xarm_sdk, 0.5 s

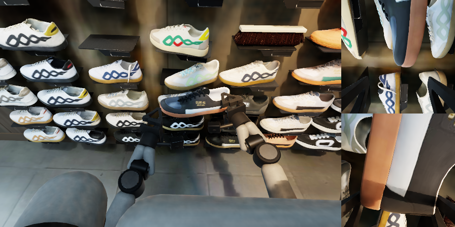R 552 -132 171, 95 30 -7, -1 28 96, 78. L 469 118 167, 98 -22 1, 1 0 -100, 73. Base. Camera 65 63 622, 68 2 -73, 3 -100 0
right.set_servo_cartesian([552.2, -132.2, 170.6, 94.4, 15.9, 108.4])
right.set_gripper_position(738)
left.set_servo_cartesian([468.7, 118.1, 167.0, -89.5, -0.2, -102.7])
left.set_gripper_position(685)
base.move(0.0, 0.0, 0.0)

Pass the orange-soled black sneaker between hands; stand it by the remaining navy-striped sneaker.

right.set_servo_cartesian([552.2, -132.2, 170.3, 94.4, 15.9, 108.5])
right.set_gripper_position(532)
left.set_servo_cartesian([468.7, 118.1, 167.0, -89.5, -0.1, -102.8])
left.set_gripper_position(696)
base.move(-0.1, 24.8, 0.0)
